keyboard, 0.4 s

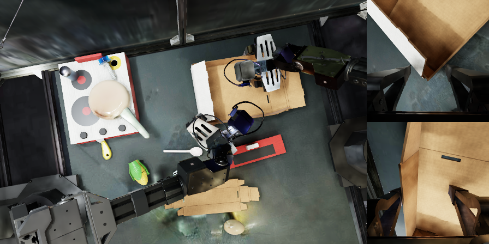R 201 743 226, -33 93 19, 25 28 -93, 62. L 67 721 53, -7 83 56, 73 42 -54, 51. Camera 767, 0 100 7, 100 0 0

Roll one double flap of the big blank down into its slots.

R> d4 f4 s1 l1 L> d10 f5 w4 k1 e8 j6 x5
